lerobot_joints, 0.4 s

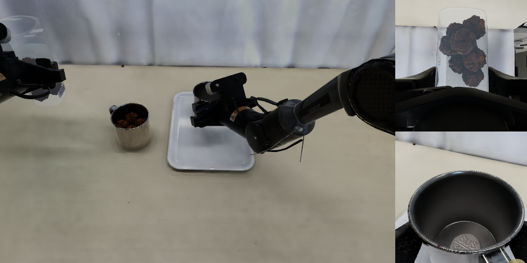R joints 27 133 -67 2 -38 -1, 502 -42 51, 81 41 -42, 45 -89 0, 79. L joints 3 99 -42 2 -28 -3, 457 320 175, 92 4 -39, -5 100 -2, 67. Camera 5 3 492, 67 -2 -74, 0 -100 3
{"right_j1.pos": 27.4, "right_j2.pos": 133.0, "right_j3.pos": -66.8, "right_j4.pos": 1.7, "right_j5.pos": -38.0, "right_j6.pos": -0.9, "right_grip.pos": 79, "left_j1.pos": 3.2, "left_j2.pos": 99.0, "left_j3.pos": -42.2, "left_j4.pos": 2.3, "left_j5.pos": -28.3, "left_j6.pos": -3.1, "left_grip.pos": 67}

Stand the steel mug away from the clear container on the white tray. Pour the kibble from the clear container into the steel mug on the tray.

{"right_j1.pos": 27.0, "right_j2.pos": 135.0, "right_j3.pos": -67.8, "right_j4.pos": 1.2, "right_j5.pos": -41.0, "right_j6.pos": -0.9, "right_grip.pos": 39, "left_j1.pos": 4.4, "left_j2.pos": 100.7, "left_j3.pos": -43.6, "left_j4.pos": 2.1, "left_j5.pos": -28.5, "left_j6.pos": -2.5, "left_grip.pos": 27}
